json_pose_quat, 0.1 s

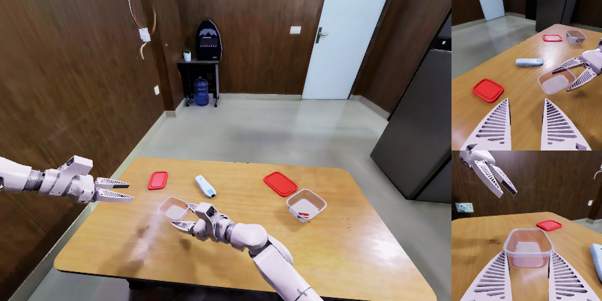R 476 210 59, 50 80 -34, 86 -51 7, 78. L 503 406 155, 43 -61 -67, -82 -57 -1, 67. Base. Camera 43 24 680, 81 2 -58, 2 -100 -1
{"right": {"position": [0.476, 0.210, 0.059], "rotation": [0.259, -0.701, -0.423, -0.512], "gripper": 0.078}, "left": {"position": [0.503, 0.406, 0.155], "rotation": [0.187, 0.808, -0.424, 0.364], "gripper": 0.067}, "base": [0.000, 0.000, 0.000]}

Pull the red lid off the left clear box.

{"right": {"position": [0.474, 0.235, 0.049], "rotation": [0.279, -0.709, -0.400, -0.510], "gripper": 0.038}, "left": {"rotation": [0.186, 0.808, -0.424, 0.363], "gripper": 0.069}}
